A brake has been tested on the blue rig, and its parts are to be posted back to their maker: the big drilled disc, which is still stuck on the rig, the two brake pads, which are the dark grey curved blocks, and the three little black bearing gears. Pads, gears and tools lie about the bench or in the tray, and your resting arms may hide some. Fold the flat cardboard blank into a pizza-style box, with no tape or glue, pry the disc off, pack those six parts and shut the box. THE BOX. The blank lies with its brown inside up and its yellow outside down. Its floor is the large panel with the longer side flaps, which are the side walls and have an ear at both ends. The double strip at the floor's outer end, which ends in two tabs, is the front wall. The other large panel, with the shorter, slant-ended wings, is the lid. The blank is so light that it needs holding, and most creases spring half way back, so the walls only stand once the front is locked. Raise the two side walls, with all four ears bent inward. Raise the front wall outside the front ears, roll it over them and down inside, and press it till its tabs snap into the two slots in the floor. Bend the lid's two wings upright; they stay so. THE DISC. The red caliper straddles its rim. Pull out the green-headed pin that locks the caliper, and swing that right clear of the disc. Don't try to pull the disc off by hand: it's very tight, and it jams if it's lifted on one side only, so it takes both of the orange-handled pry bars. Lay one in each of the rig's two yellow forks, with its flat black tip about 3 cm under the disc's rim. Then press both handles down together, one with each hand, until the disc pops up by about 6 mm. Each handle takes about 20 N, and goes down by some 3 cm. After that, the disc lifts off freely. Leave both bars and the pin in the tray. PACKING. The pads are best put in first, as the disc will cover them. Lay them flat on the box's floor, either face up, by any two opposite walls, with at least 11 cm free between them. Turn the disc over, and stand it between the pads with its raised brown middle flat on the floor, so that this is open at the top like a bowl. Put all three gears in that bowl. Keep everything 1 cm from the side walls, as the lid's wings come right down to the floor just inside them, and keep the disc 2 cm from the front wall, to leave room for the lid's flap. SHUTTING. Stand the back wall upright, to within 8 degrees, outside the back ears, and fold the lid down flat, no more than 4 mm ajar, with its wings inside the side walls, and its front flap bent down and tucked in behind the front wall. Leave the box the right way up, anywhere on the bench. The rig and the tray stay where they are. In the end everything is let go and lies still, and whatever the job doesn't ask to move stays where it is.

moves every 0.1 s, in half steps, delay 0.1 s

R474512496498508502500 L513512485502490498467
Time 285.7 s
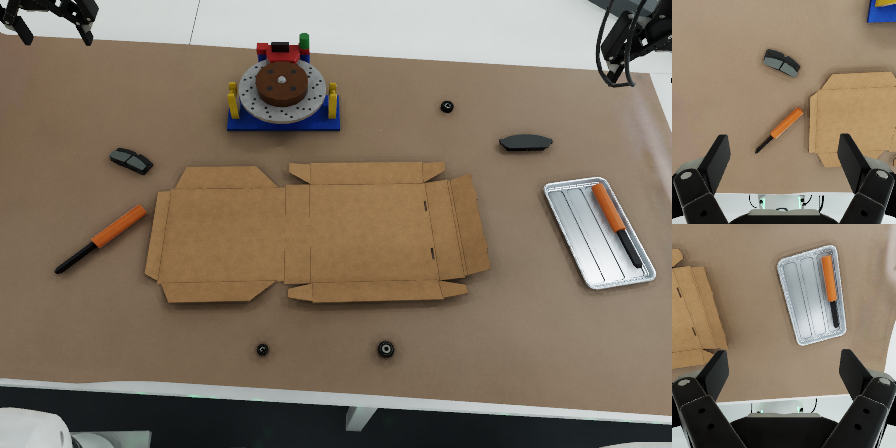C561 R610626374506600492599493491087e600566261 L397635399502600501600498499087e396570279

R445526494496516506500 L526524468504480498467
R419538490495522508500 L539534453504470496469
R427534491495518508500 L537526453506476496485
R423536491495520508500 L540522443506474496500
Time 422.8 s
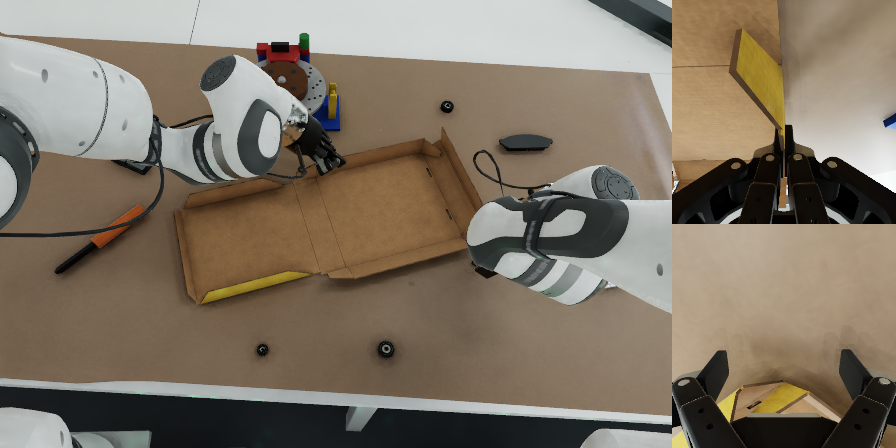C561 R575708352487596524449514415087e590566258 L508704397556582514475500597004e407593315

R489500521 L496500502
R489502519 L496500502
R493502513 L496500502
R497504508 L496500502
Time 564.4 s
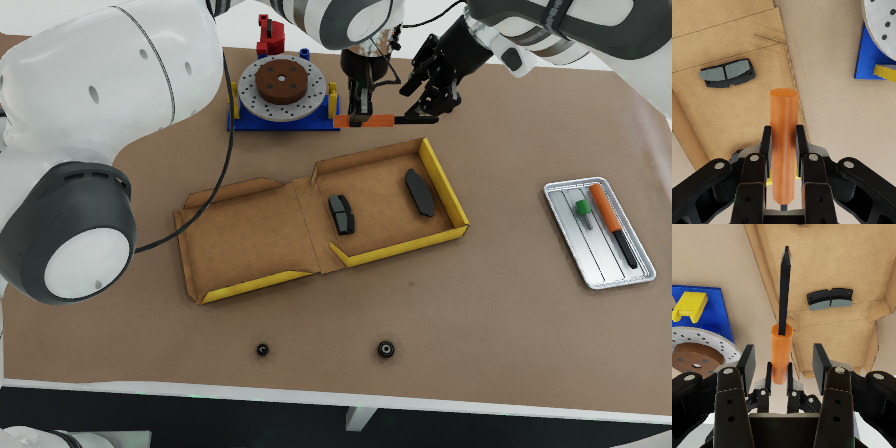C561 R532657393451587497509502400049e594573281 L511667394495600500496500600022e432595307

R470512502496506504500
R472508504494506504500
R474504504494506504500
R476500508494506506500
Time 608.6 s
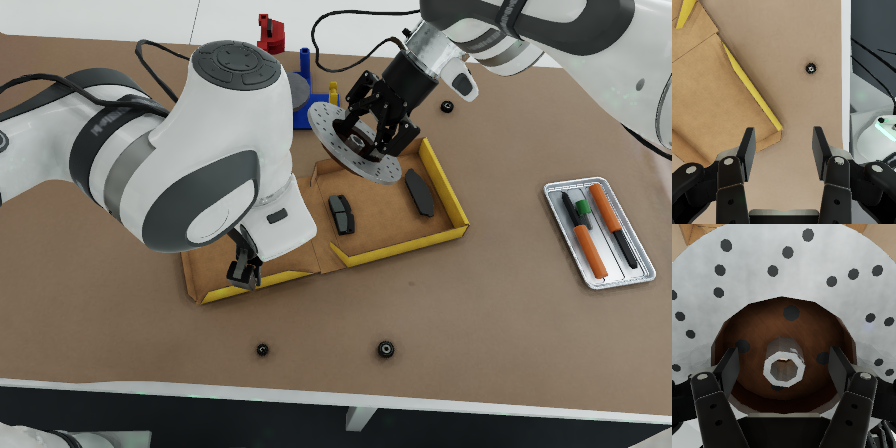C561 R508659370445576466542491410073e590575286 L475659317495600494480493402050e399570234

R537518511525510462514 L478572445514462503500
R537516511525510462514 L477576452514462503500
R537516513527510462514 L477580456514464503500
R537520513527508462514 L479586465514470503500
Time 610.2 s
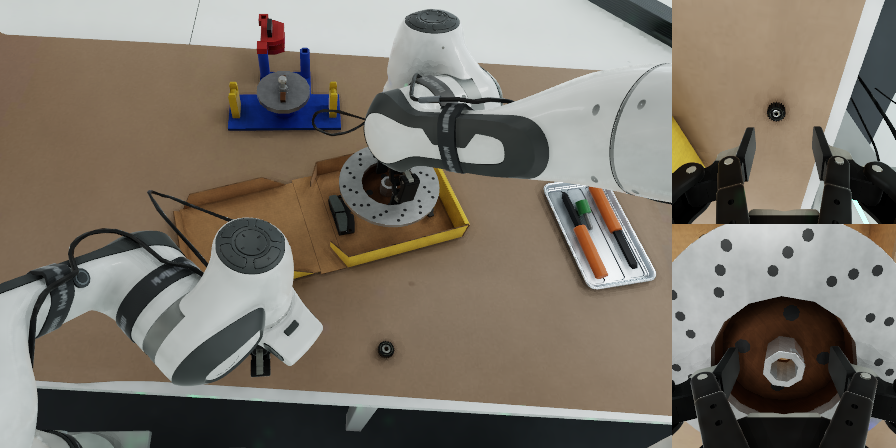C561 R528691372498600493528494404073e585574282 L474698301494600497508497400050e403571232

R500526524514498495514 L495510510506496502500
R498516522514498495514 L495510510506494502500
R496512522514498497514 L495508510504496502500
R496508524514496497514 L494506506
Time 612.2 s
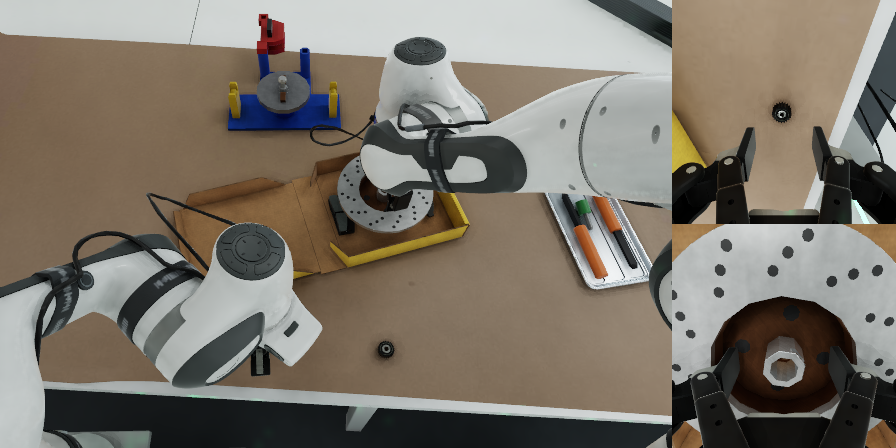C561 R528700375500600499529499404073e583577286 L473700302493600499510500401050e404571232

R502494498500500500514
R502494498500500500514
R502496496500500500514
R502498496500500500514
R502500496500500500514
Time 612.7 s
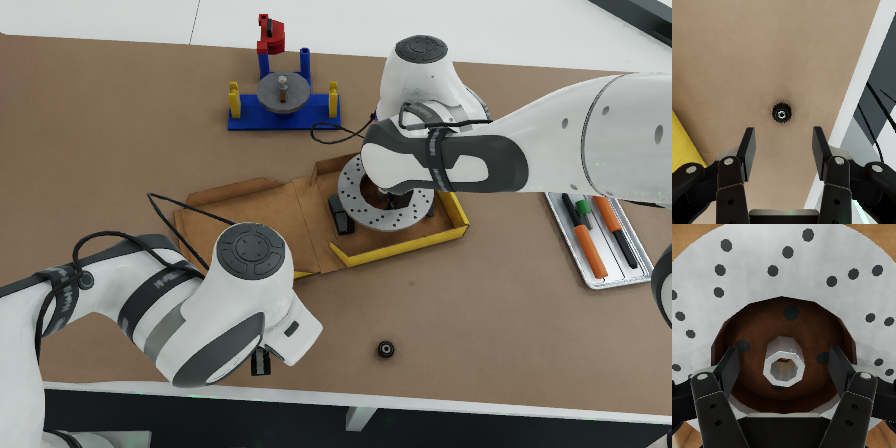C561 R528699376500600500528500404073e583577286 L473699302493600499510500401050e404571232

R502502494500500498514
R502502494498500498514
R502516494498500500514 L500520500
R502524494500500500514 L500536500
R502528496500500500514 L500544500
R500532500500500500514 L496550498
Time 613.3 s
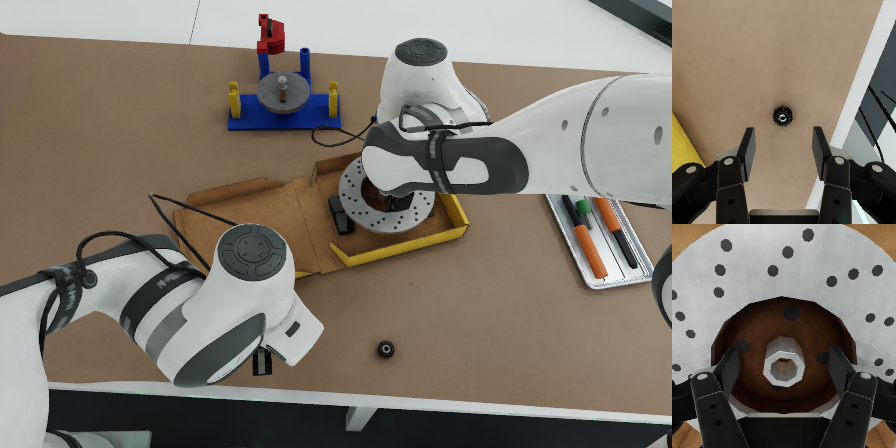C561 R528700374501600499529499404073e583577286 L474701303493600499510500400050e405571234

R496534504500502500514 L494548498
R495534508502502502514 L492540501
R493534513502502502514 L492534501
R493530513502500502514 L492524501
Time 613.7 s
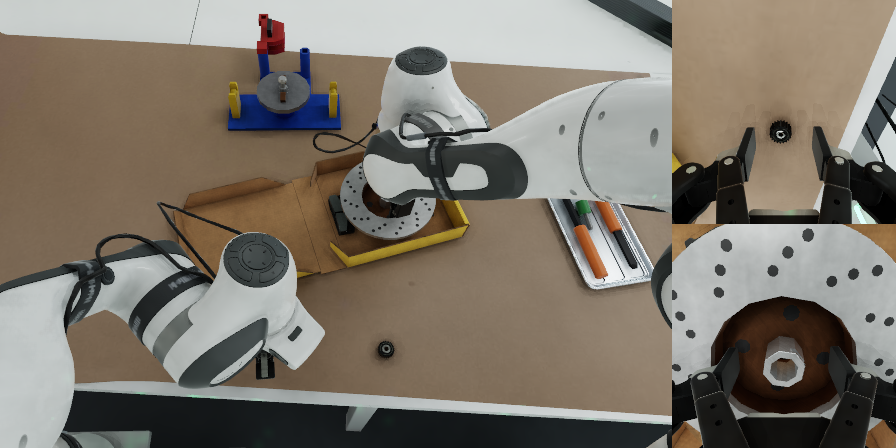C561 R529703373501600499528499404073e583577286 L474707302494600498510499401050e408570240

R493530515500500502514 L492516501
R493530515500500502514 L490510501
R493532515500500502514 L490506503
R491532515500500502514 L490506503
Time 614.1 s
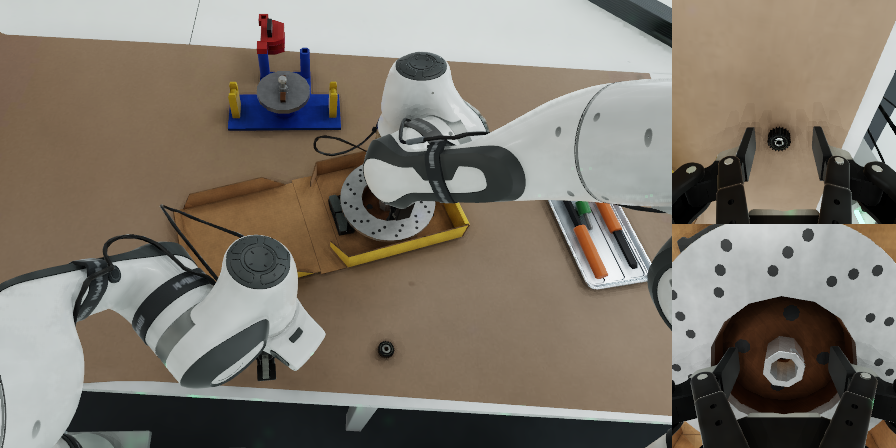C561 R529705373501600499528499404073e583577286 L474709302494600498510498401050e409569242

R491530515502500502514 L490504503
R491530515502500500514 L490502503
R493524515502500500514 L494500502
R493522513500500500514 L496498502
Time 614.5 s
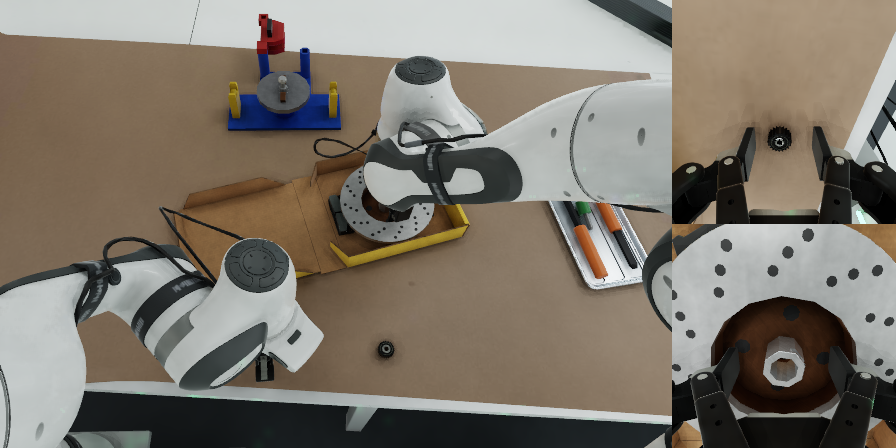C561 R529707373501600499528499404073e582578287 L473710302493600498510499401050e409569242

R491518513500500502514 L498496502
R491518513500500502514 L498496502
R491518513500500502514 L498496502
R491518513500500502514 L498496502
R491516513500500502514 L498496502
R493512513500500502514 L498496502
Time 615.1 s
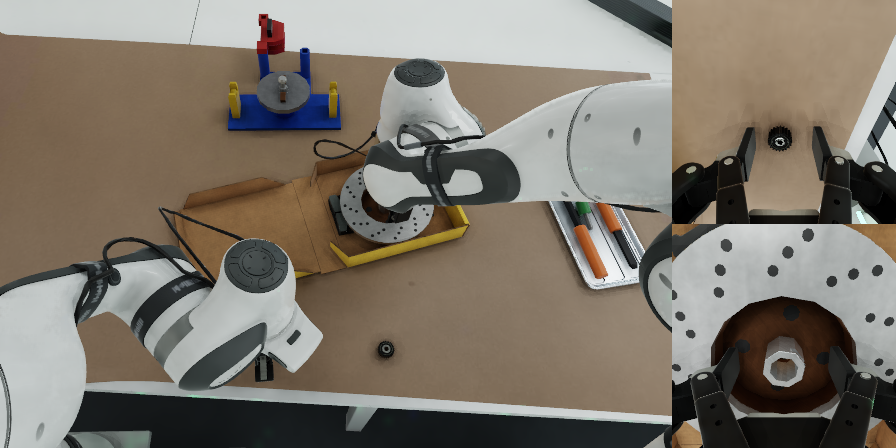C561 R529708373501600500528499404073e582578288 L473710302493600498510499401050e409569242

R493508511500500500514 L498496502
R493508509500500500514 L498496502
R494508504500500500514 L498496502
R498506502500500500514
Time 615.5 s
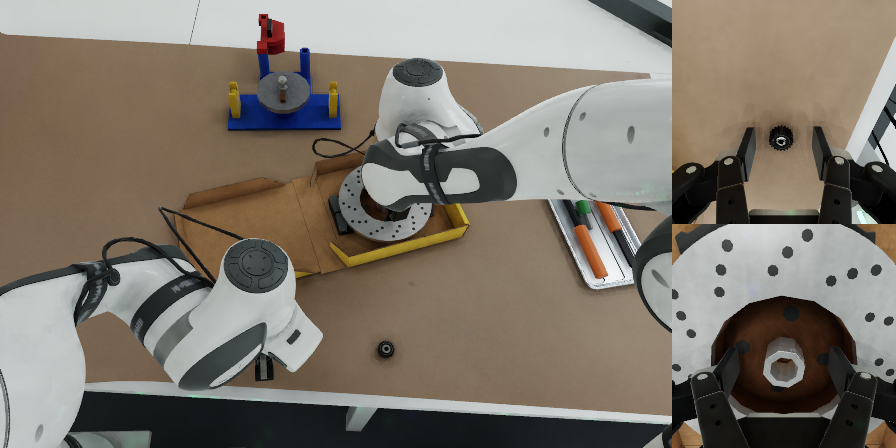C561 R528708375500600500528500404073e582579289 L473709303493600499510500401050e409569242

R500506500500500500514
R500506498500500500514
R500506498500500500514 L498502496
R500506498500500500514
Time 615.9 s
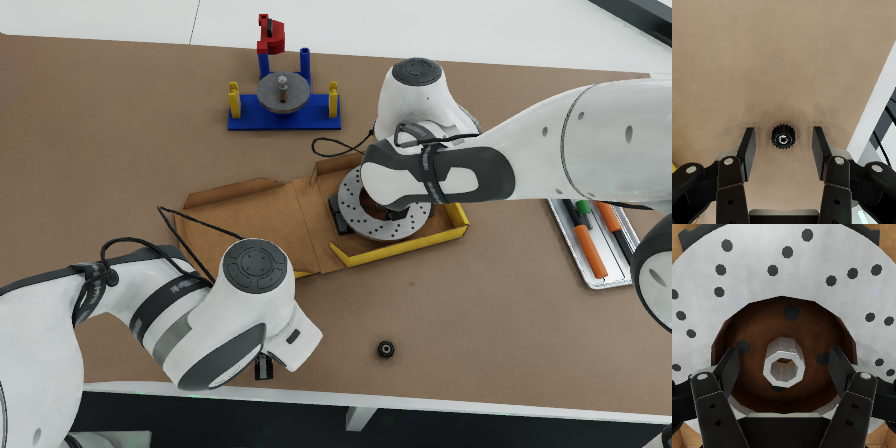C561 R528708375500600500528500404073e582579289 L473709303493600499510500401050e409569241

R500506498500500500514
R500506498500500500514
R500506498500500500514
R500506498500500500484 L502500498500500500460
R500506498500500500484 L502500498500500500460
R500506498500500500484 L500500498500500500460
R502506498498500500487 L500500500500500500467
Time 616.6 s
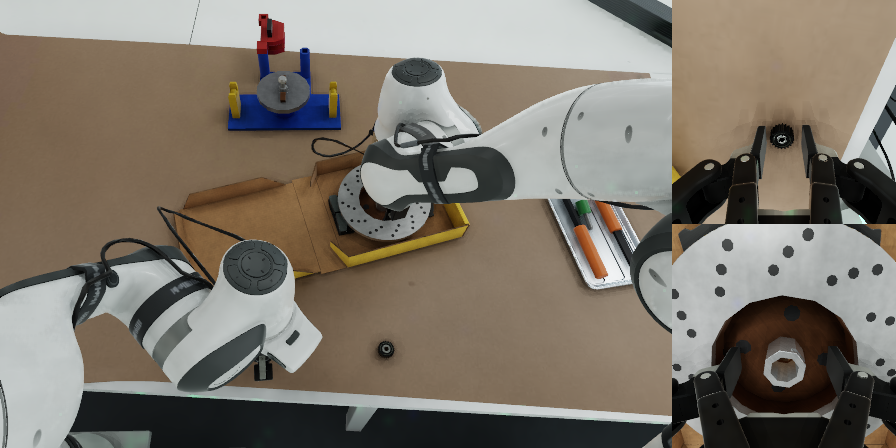C561 R528709375500600500528500404057e581579289 L473709302493600499510500400019e409569241

R504500496 L500498500500500500480
R506498496 L500498500500500500480
R506498496 L500498500500500500480
R506498496
R506498496
R506498496
R506498496
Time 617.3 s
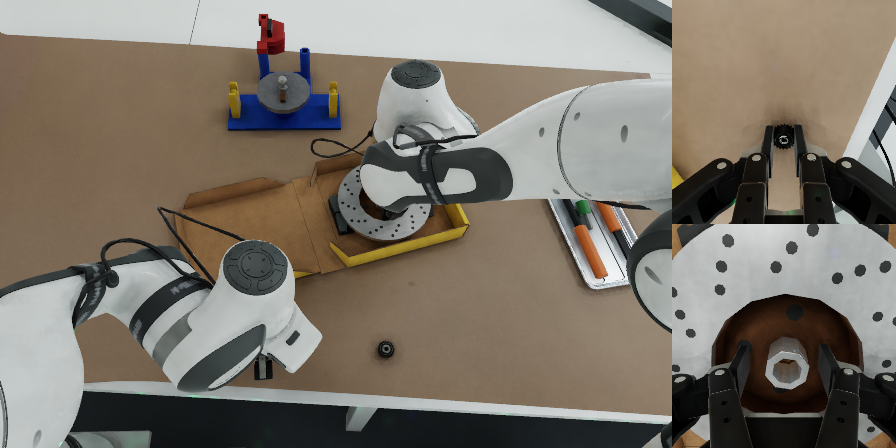C561 R528710375500600500528500404057e581580290 L473709302493600500510500400019e409570241

R504498496
R504498496
R502496498
R502496498
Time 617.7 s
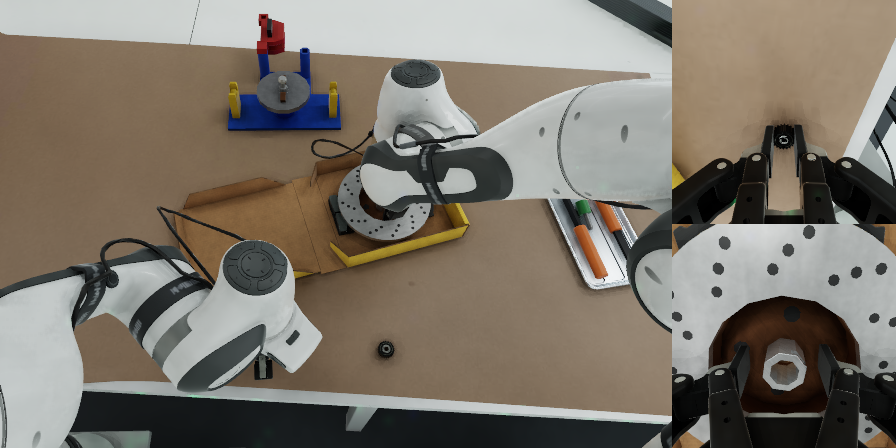C561 R528710375500600500528499404057e581580290 L473709303493600500510500400019e409570241

hold
hold
hold
hold
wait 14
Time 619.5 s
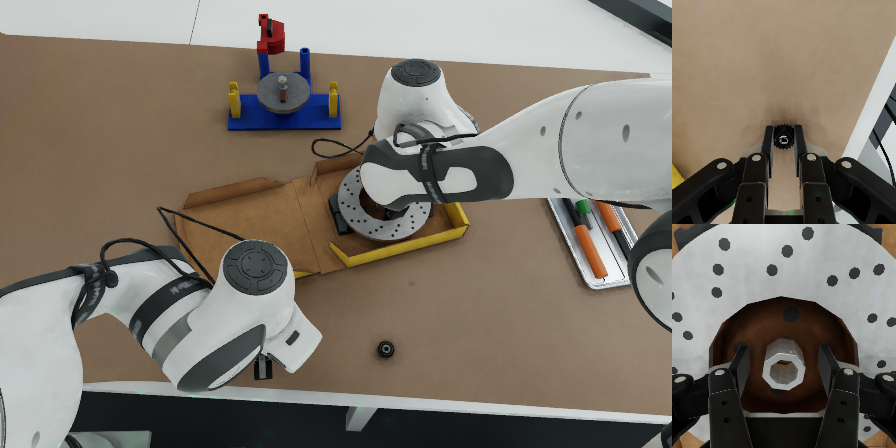C561 R528709375500600499528499404057e581580290 L473709302493600500510500400019e409570241

hold
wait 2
R502474498
R502446498
R502418500 L502462500
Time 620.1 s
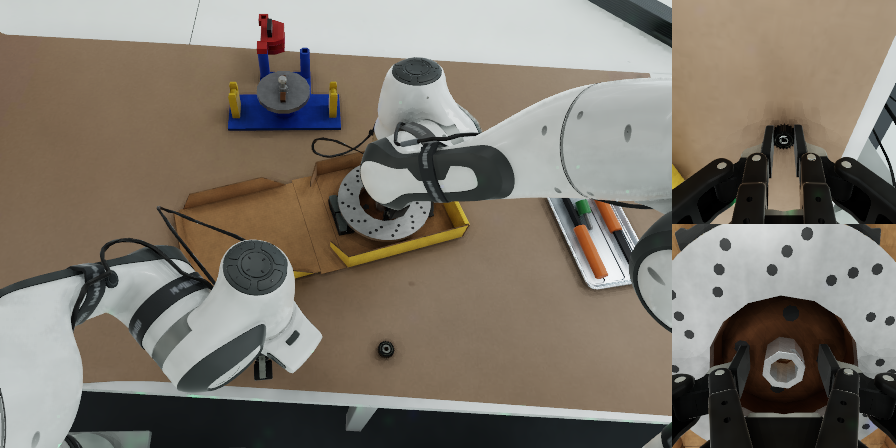C561 R528708375500600499528499404057e582579289 L473709302493600500510500400019e409570240

R502400502 L500424500
R507392514502494500500 L502390500
R514394523502488500500 L504370502
R525416544502476498495 L502380502504502498490
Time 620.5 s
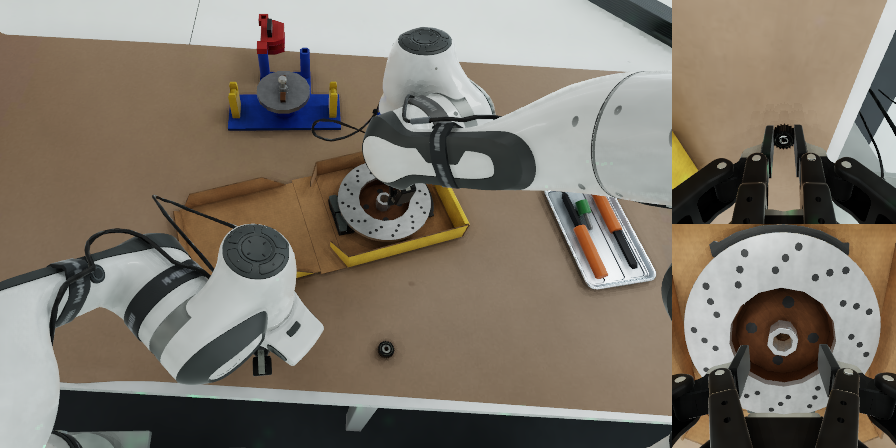C561 R529694375500600499530499405057e584575283 L473700302492600497511498401019e405571235

R535436564502468498495 L500400502
R533462564502470498495 L498432502
R537484574502468498500 L498454502
R538500584502462498500 L500466504
